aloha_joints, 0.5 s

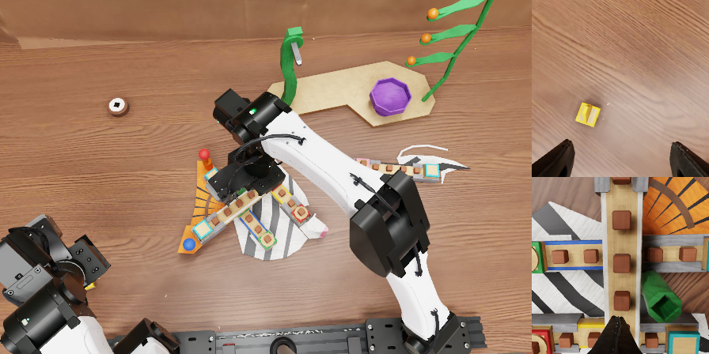R joints 42 130 116 -79 -14 -85, 306 63 110, -15 16 -98, 81 58 -3, 0. L joints 42 46 45 -59 4 4, 164 378 185, 41 28 -87, 57 -82 0, 60. Camera 44 46 888, 34 -2 -94, -6 -100 0
[0.725, 0.797, 0.783, -1.024, 0.062, 0.079, 0.64, 0.737, 2.266, 2.025, -1.380, -0.243, -1.477, 0.00]

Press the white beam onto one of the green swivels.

[0.725, 0.797, 0.783, -1.024, 0.062, 0.079, 0.63, 0.815, 2.274, 2.015, -1.334, -0.242, -1.387, 0.00]
